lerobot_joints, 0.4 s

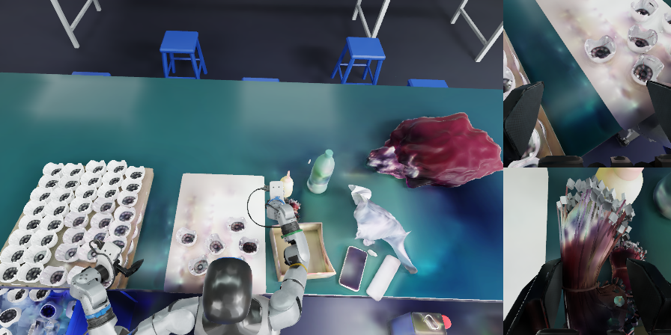R joints -72 -28 23 34 76 64 -47, 441 -156 110, 66 -16 -74, -3 -98 19, 49. L joints 50 70 90 -6 -41 48 -84, 169 334 232, 70 -43 -57, -51 -86 2, 82. Camera -148 -29 1180, 57 -1 -82, 1 -100 2
{"right_j1.pos": -72.4, "right_j2.pos": -28.2, "right_j3.pos": 23.4, "right_j4.pos": 34.2, "right_j5.pos": 75.7, "right_j6.pos": 64.0, "right_j7.pos": -47.2, "right_grip.pos": 59, "left_j1.pos": 50.1, "left_j2.pos": 70.5, "left_j3.pos": 89.8, "left_j4.pos": -6.0, "left_j5.pos": -41.1, "left_j6.pos": 47.6, "left_j7.pos": -84.4, "left_grip.pos": 100}

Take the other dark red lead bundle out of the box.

{"right_j1.pos": -72.9, "right_j2.pos": -25.2, "right_j3.pos": 27.9, "right_j4.pos": 40.3, "right_j5.pos": 70.7, "right_j6.pos": 60.0, "right_j7.pos": -41.2, "right_grip.pos": 10, "left_j1.pos": 50.1, "left_j2.pos": 70.5, "left_j3.pos": 89.8, "left_j4.pos": -6.0, "left_j5.pos": -41.1, "left_j6.pos": 47.6, "left_j7.pos": -84.4, "left_grip.pos": 100}
